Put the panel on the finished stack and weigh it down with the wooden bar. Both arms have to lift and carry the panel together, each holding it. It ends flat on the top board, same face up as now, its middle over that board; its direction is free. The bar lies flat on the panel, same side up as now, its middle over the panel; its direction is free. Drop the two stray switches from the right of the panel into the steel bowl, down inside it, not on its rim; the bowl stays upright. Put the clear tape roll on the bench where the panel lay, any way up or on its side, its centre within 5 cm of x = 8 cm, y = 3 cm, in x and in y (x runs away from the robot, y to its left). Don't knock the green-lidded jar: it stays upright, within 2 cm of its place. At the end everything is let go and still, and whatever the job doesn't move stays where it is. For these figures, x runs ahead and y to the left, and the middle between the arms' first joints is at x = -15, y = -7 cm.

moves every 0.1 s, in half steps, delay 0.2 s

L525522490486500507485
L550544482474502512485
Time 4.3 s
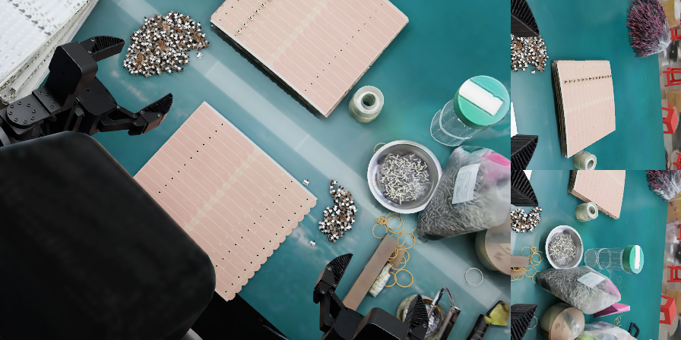C580 R547735252542559569585499448105e478662141 L461734329561557555566501425105e368668240

L577542482471502512469e546588575
L580548482468502515475e568596586
L584548480467506514466
L585548484467504514476
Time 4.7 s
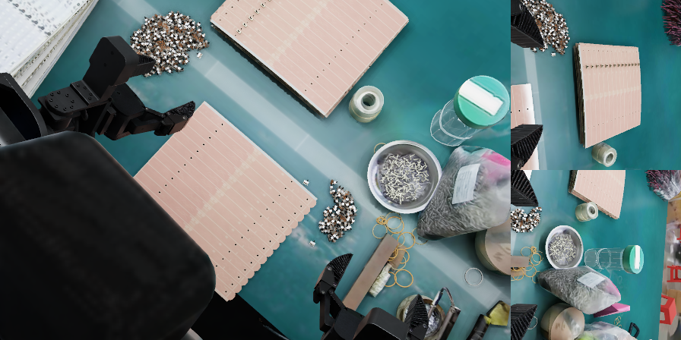C580 R547735252542559569585499448105e478662141 L470745323554573541566493426083e375678247

L585550484466502515467
L584552483466502515476
L584552483466502515466e623534578
L582554479464502517476e600518601
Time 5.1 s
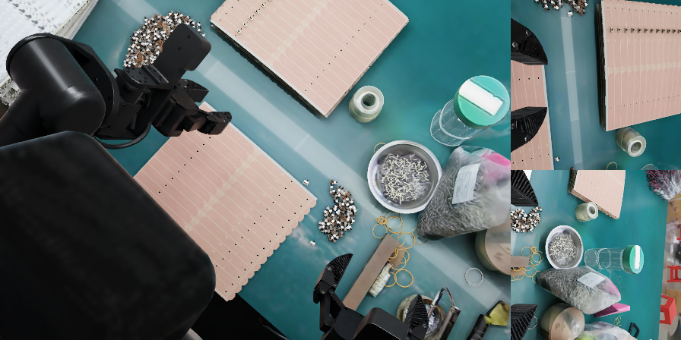C580 R547735252542559569585499448105e478662141 L485757318544588519566482427045e399694261

L570562490463502518475
L564572487460502518485
L546566493466502518486
L533556492471502515494
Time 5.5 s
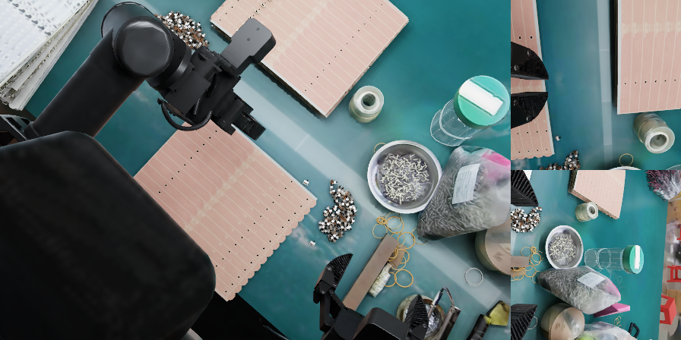C580 R547735252542559569585499448105e478662141 L500770312533594493568471433011e420697279

L518530497485500508500e528482556
L505508504e502494525
L495502503
hold
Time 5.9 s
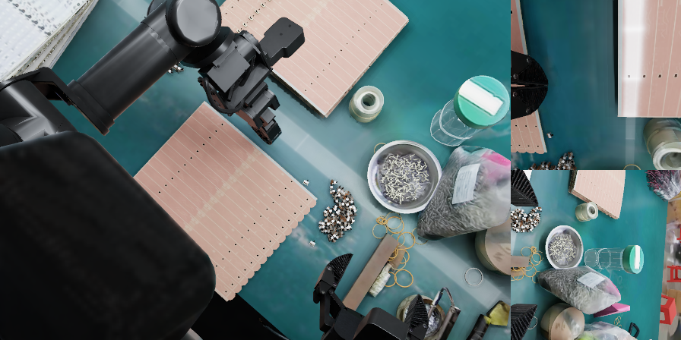C580 R547735252542559569585499448105e478662141 L506779311526594477570466438000e432694293

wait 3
L500526500
L500552500
L494544500
L496520499e488494526
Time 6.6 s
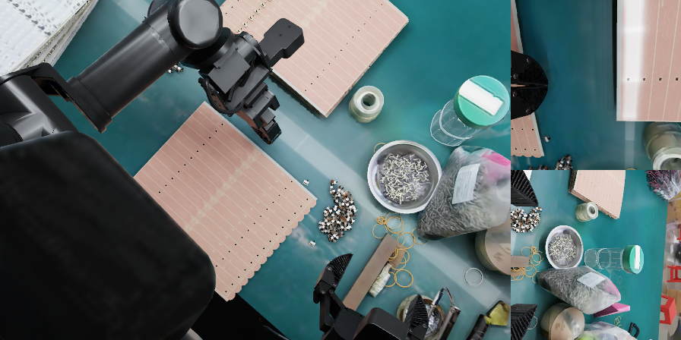C580 R547735252542559569585499448105e478662141 L506782311526594477570465438000e431694294

L489506488e470500513
L469506475
L466504463
L466504463
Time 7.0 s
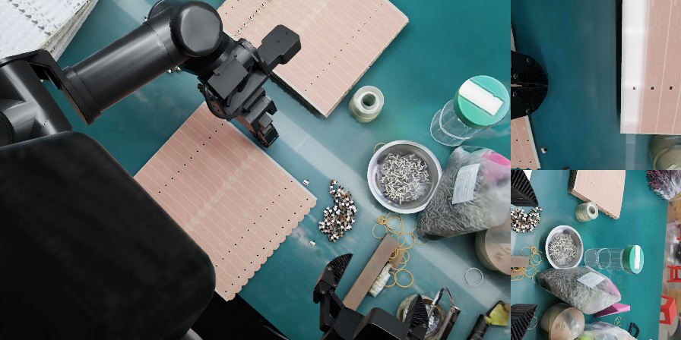C580 R547735252542559569585499448105e478662141 L505786310526594478570466438000e427693298

L477504477e467504498
L488504489e482498508
L493504499
L497502497
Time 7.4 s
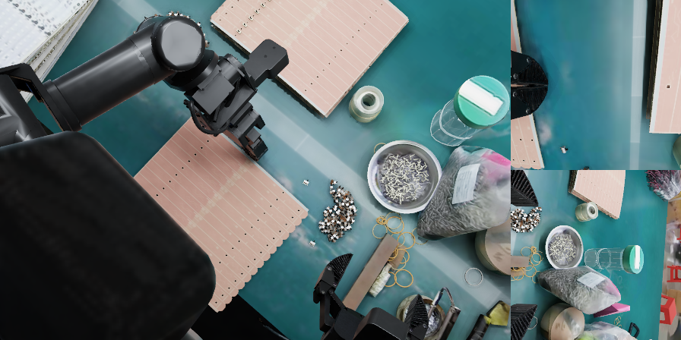C580 R547735252542559569585499448105e478662141 L500786305526594477570465438000e421695294

L497502497
L497502497
L497502497
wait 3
R467516489502486483491 L505468504
R435534480505472464491 L509436511
R394568463501462459482e540470469 L484428491497478479514
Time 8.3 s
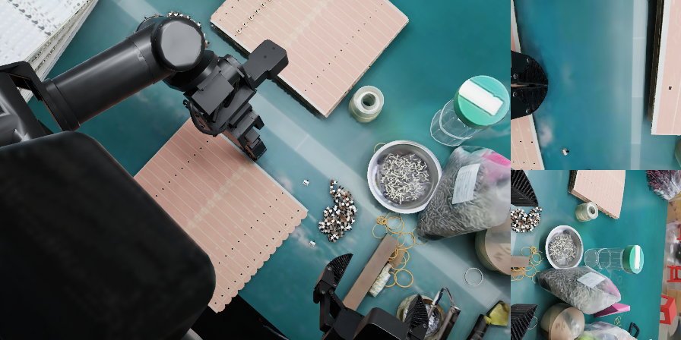C580 R547734253543557570586497450105e479661141 L499785304524594477570467437000e419695294

R385570458501458453485e548496481 L444438464493458462508e323502417
R380572458502454452480 L386476433489450461511e272468383
R387570462502456452485 L380490422492450458506
R394568463502456449480 L372496412490446457512
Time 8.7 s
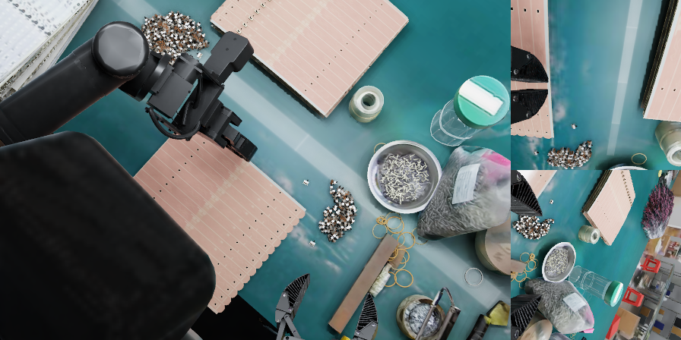C580 R529743247539538584590466474087e485658137 L494772301546587481573451453008e400694281

R397564466505458449486 L368498414489446458509
R400564466505458449480 L367500415489446461513
R399562467504456450486 L371500417487444460510
R403564468505458449480 L370506415487444460513e486430419
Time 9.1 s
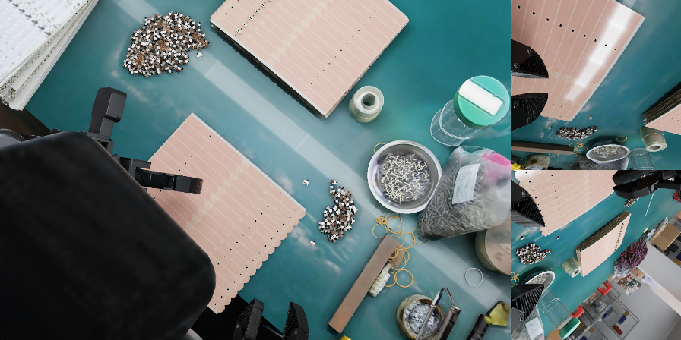C580 R505755240522522595574432499065e491667141 L471770286577564500563424483020e369676253

R407566469505458449486 L370510421489444461509e506464447
R428580477504462453486 L393536428488450463510
R449590482504466459492 L415564442489452464507
R478584492502476470495 L456576477495464475500
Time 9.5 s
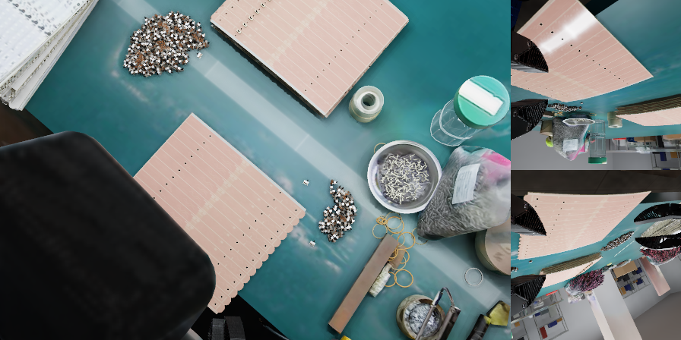C580 R485768232498515599540410514045e494677150 L447769270588537530536407511033e368666237

R495576496501484480500 L483580495498478485500e586600559
R501544498501492490500 L499546510499490492500e549562548
R503516505 L508518507
L500500506
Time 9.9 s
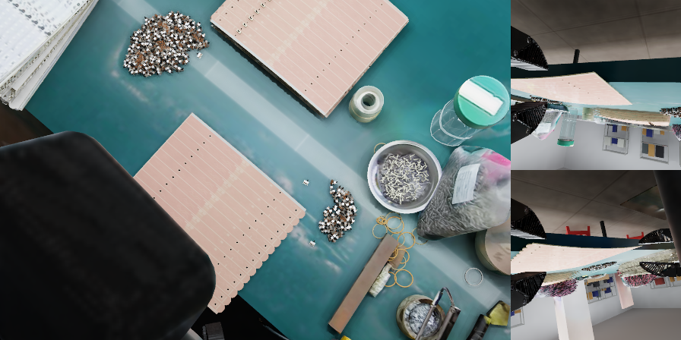C580 R480783229485514598519403517039e497688164 L437782263584524548515403521038e382680240

L499500507
L499500507
L499500507
L500500506
L500500503
L500500503
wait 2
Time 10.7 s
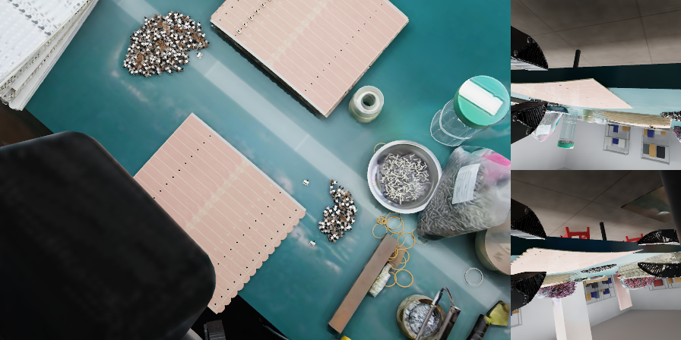C580 R480784230485514598518403517038e497689167 L438784264585524548515403521038e384683242

R496504520 L518502510
R494506540 L534506519500498500500
R492504554503498500492 L544506523500496500493
R492504554503498500492 L545506521500496500493
R493504542500498500481 L534504516501498498481e501508514
R493502526500498500484 L522502511501498498484e497508519
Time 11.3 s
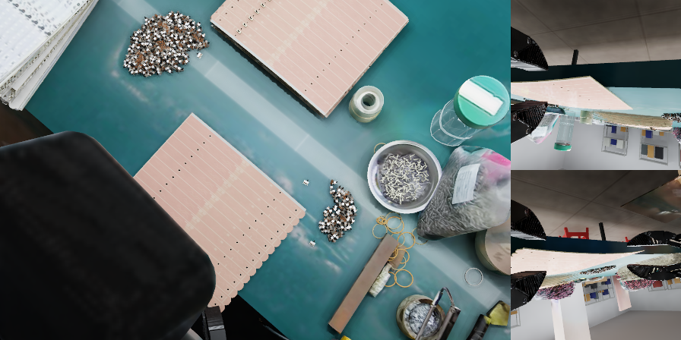C580 R479785237484514598518403517035e497691170 L444785267584524549515404521035e386684242

R498492511502500501481 L512496495498504499481
R498488506502500501487 L507490492498502499488
R499470502504500498491 L501476496500500494491
R500454500 L501464496499500492500
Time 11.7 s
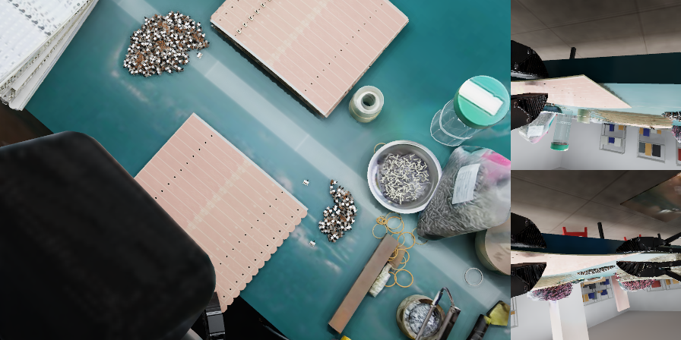C580 R479785242483514598518403517014e497691170 L448785270583523550515403521014e385684244

R503432503508500494492e514460427 L502446501501500487492e456476504
R505414507512500492493e518456428 L503432505502498483494e451472508
R499414513508498497500 L509426508501500487500
R503420518504498498500 L511424515501500493500
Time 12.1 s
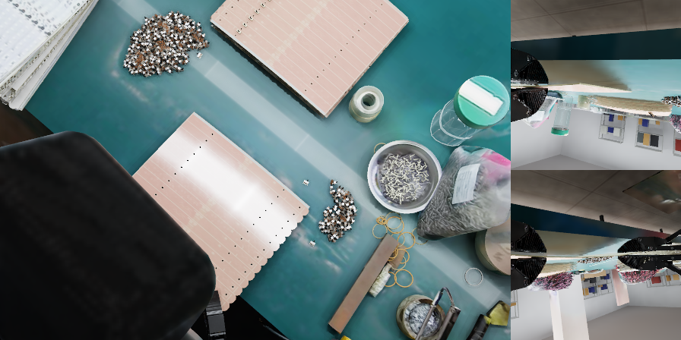C580 R480773244484510598514402512003e498684158 L448774272584515551505402520003e378679243

R509430529 L516430524
R512440535 L521440531
R511454530 L519454527e464476517
R507464522 L514466520e473484519
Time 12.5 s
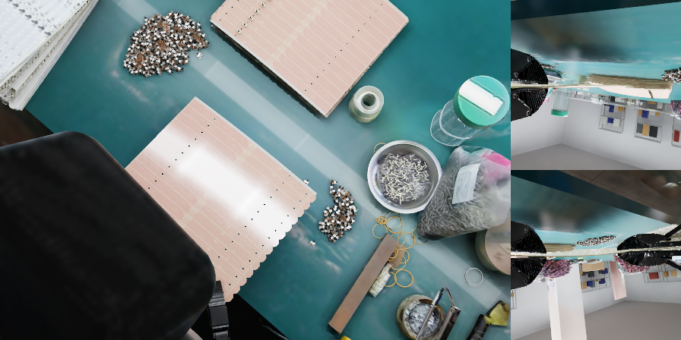C580 R482761248484509598513401511003e501677149 L451763276585513552503402519003e370673243

R502482510 L510482506
R499492502 L504492498
R494498498 L501498496
R496498499 L501498496
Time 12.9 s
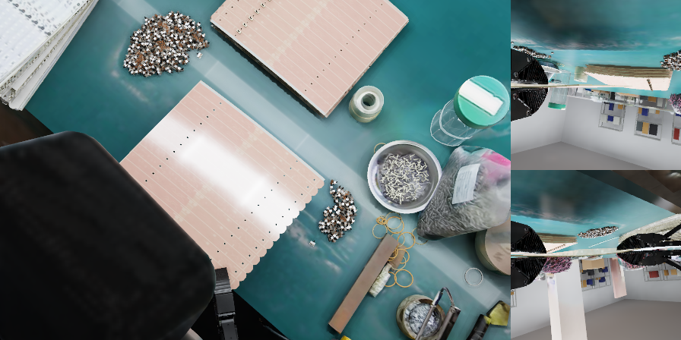C580 R484755252484508598513401510003e503676148 L453757280585512552502402519003e366670246

R496498499 L501498496
R496498499 L501498496
R496498499 L503500497
L503500497
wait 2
R515500537 L521500537
R534500577 L540500575
R551494611 L558492609
R556494621 L563492619503502497498
R559494624 L566492625
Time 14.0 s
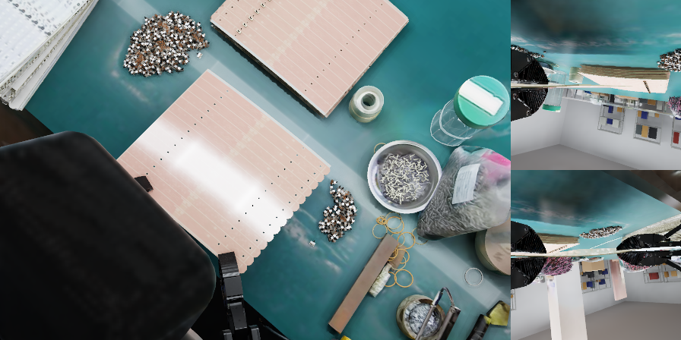C580 R489756261484509598513402512003e504679151 L457758289585514552503402521003e366672249

R561494625503502500498 L566492625
R561494625 L565492623
R560494626 L565494623501502498498
R561496625 L565494623
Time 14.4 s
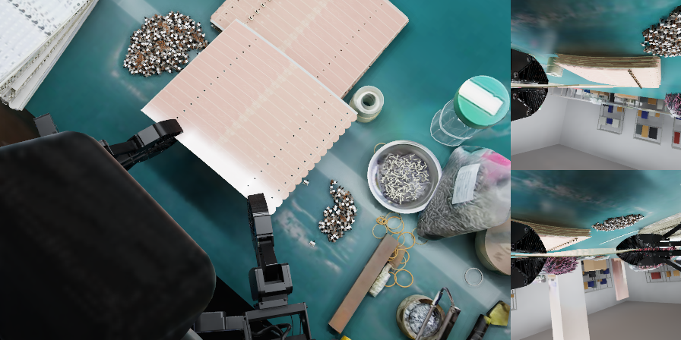C580 R500756285484509598513402511003e508688164 L469758314585513551503402520003e370680260

R560494626 L565492623e555540556
R558496622 L562496621e562538557
R556498621 L560498619
R542516592499502502498 L544518589497502500498
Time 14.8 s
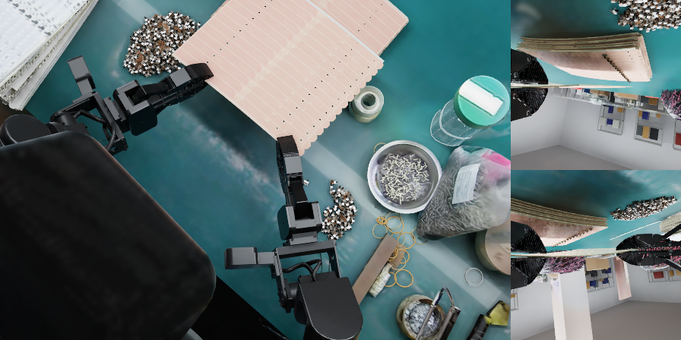C580 R513756309485509598513401511003e514694183 L482758338586514550503402521003e379687272

R527532561495502503498e534498580 L531534559496502502498
R510542525490500496514e528494541 L513542522498502509514
R503536508486498488506 L506532505499500513506
R500542500485498487508 L500536497501502517509
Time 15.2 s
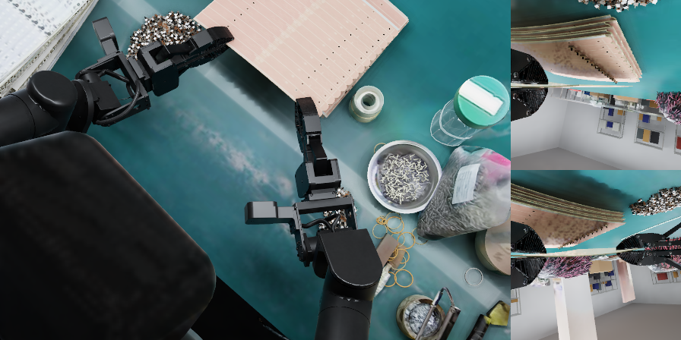C580 R520761325485511598514402514004e519696200 L489763353586516549505403522004e389692283

R504542498485498487500 L497538500504502520505
R504544498483498486509 L496540502503500521510
R506540500486500485507 L496536502504500520508
R504534501489500488511 L497530500502502515511
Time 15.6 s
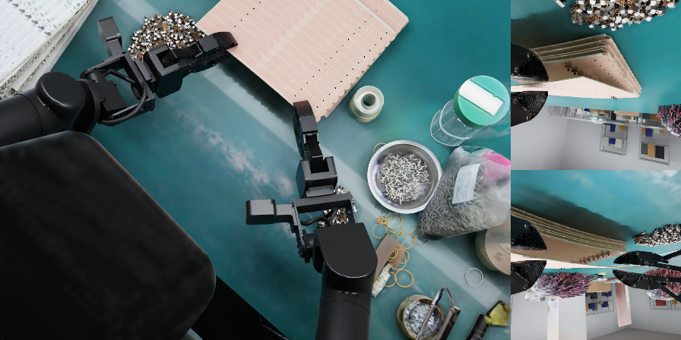C580 R519770324484525596504403526013e521695202 L490771353584526547518404520013e391693284

R503528503489500491508e512496511 L496526502501500514508
R507518504492500493510e516496509 L497520503502500510510
R504512501495498493507 L499512502502500507507
R509506502497502497505 L498506506500498503505
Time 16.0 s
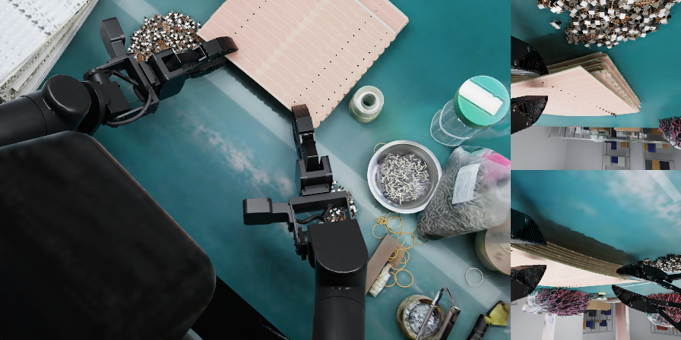C580 R518778324486534593497406534024e521695204 L489777352582534547529406518024e392693284

R509500502 L498502506
R507498504 L498500506
R507498504 L498500506
R509498502 L498500506
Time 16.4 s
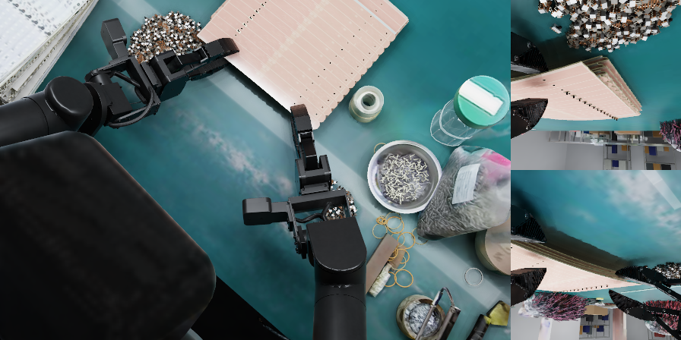C580 R518779324485536592494407536030e522695204 L489778352581536547531407518030e392693284

R509498502 L498500506
R506498502 L498500506
R504500501 L499500504
hold
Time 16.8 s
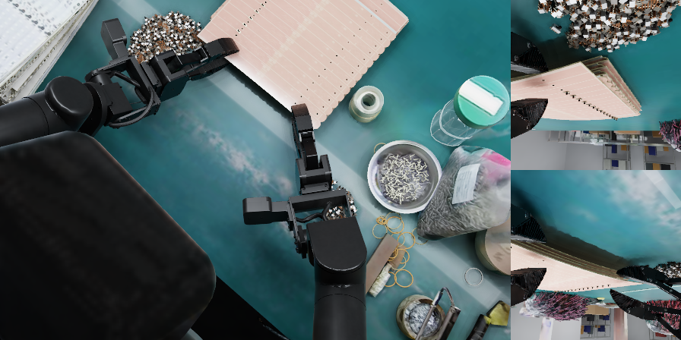C580 R519779324486536592495407536030e522695204 L489778352581536547531407518030e392693284

hold
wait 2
R507492471 L475494486
R510488440 L450488472
R514482408499502502500 L428478458
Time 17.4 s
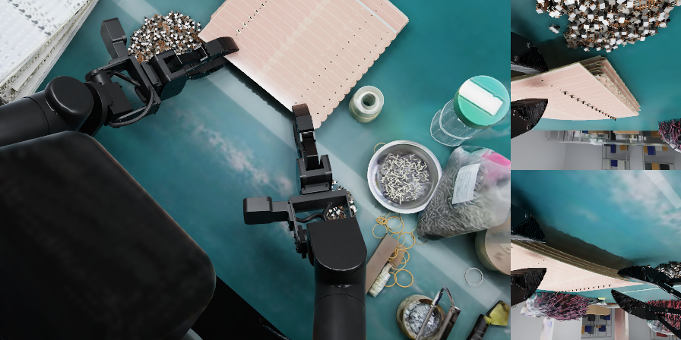C580 R519778323486536592495407535030e522695202 L489777352581535547530406518030e391693283

R512470399499504504500 L426464454
R516452394498510511500 L434440461499498504500
R518440394498516517500 L441422467498496506500
R521454385496526529505 L436432470495488506500
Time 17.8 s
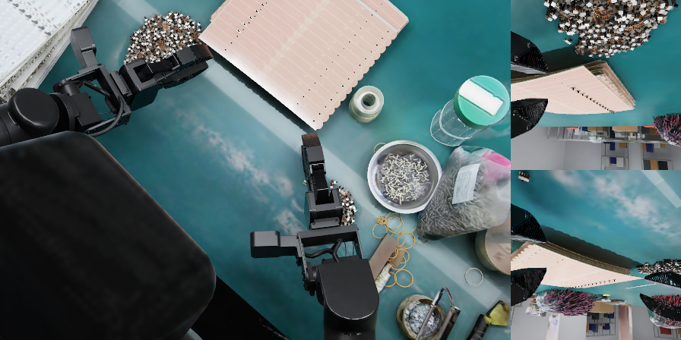C580 R523772307489536593499407536030e524692184 L476770346580536548531407518030e378687277

R523476377491534540505 L421458468492482509500e446448429
R524494369489538546509 L416472466489480512500e457448425
R527498369489542549507 L416472472489478512500
R525502368489542549510 L425474474491480511500
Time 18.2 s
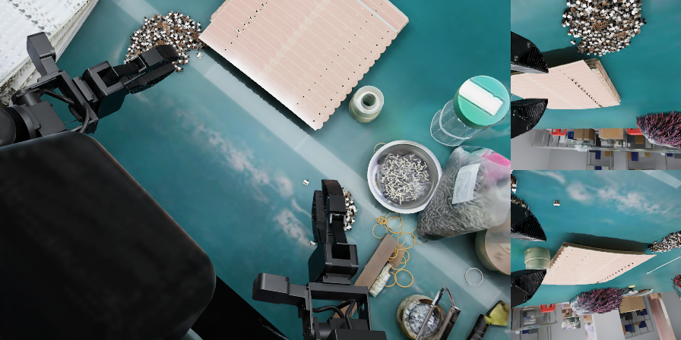C580 R530764284500537593529411535034e522683161 L462758341573542554533409525030e365676266

R524504369489542549507 L432478475492482509500
R523504374488544550510 L461488484496490505500
R520504380488546550507e483434443 L488498489
R514510408489550549506e469452460 L498500496
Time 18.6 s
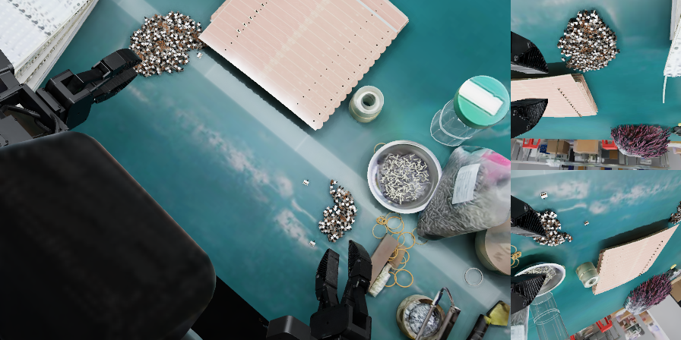C580 R538764255516548586574436522046e515671145 L447753337562549561535413535030e359667255

R506516436490554547500 L498500496
R499516465493558547500 L498500496
R498520477492560546500 L501502496
R498518490493560544500 L500502497
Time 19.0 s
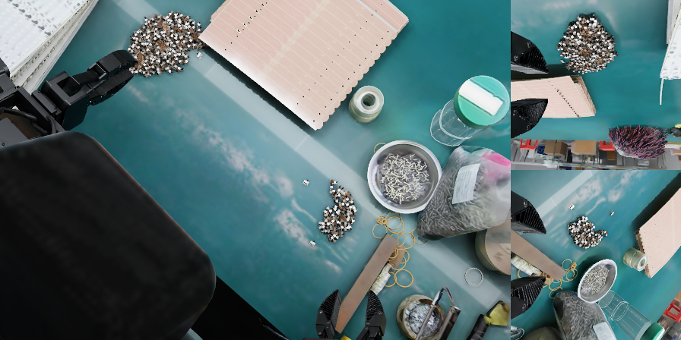C580 R541767241528560575593463495051e508664138 L447753336561549561535413535030e359666254

R500516494494560543500
R503512497497550534500
R506508500498540527500
R507502501498520514500
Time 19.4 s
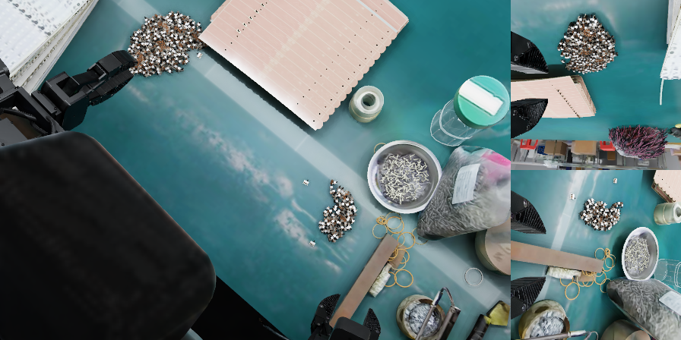C580 R541773237535576554587495451051e494667141 L447753336561549561535413535030e359666254

R508494507
R502496504
hold
hold
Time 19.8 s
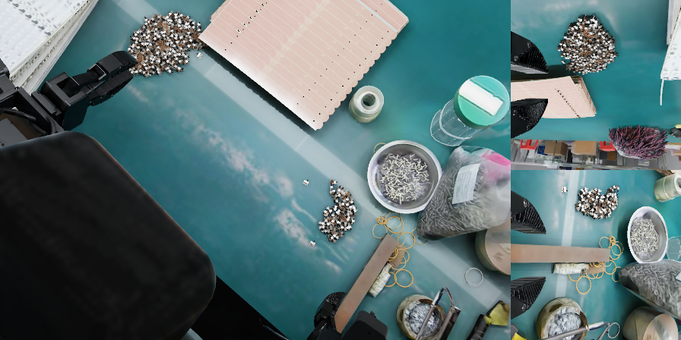C580 R541773237535579550583500444051e490670144 L447753336562550561535413535030e359666254

R500522506
R502546510502502501500
R501558508
R502558510
R500534506500500500487
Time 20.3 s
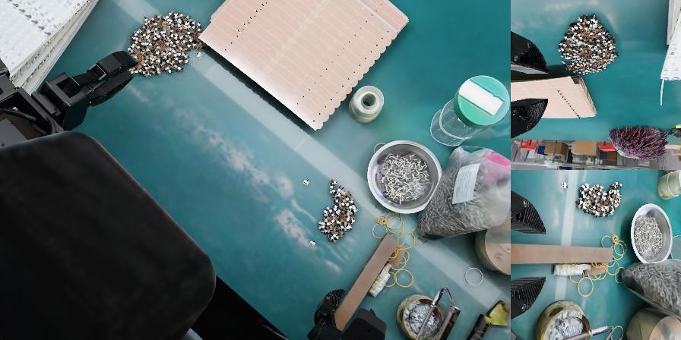C580 R542779238535579551582500443051e490672146 L447753336562550561535413535030e359666254

R497510500500500500487e517502499
R497498500500500500460e518496492
R498498499498498499460
R497498503500500500468
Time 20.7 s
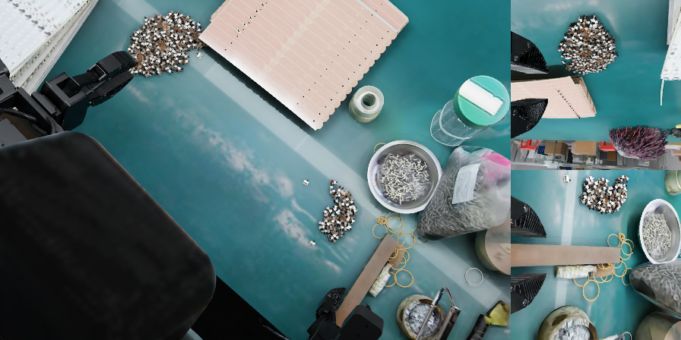C580 R542784239535579551582500443037e492676149 L447753336562550561535413535030e359666254

R499498502500500500475
R499498502500500500475
R499500502500500500475
R498468506
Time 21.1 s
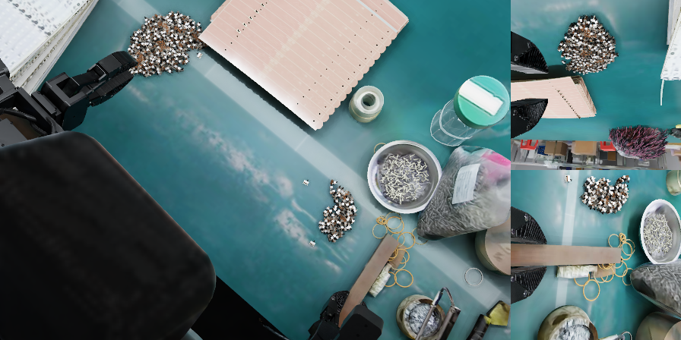C580 R542784239535579550582500443026e493675148 L447753336562550561535413535030e359666254

R498436509
R497416540501492498490
R490414566501486498490
R484438606503478500490
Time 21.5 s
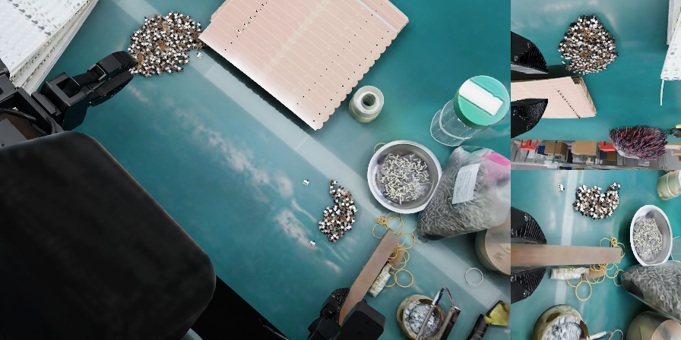C580 R541776241534579550582500443026e493674147 L447753336562550561535413535030e359666254

R480468629503472500490
R481482640504470498490
R481484640504470498490
R481488637501470498490
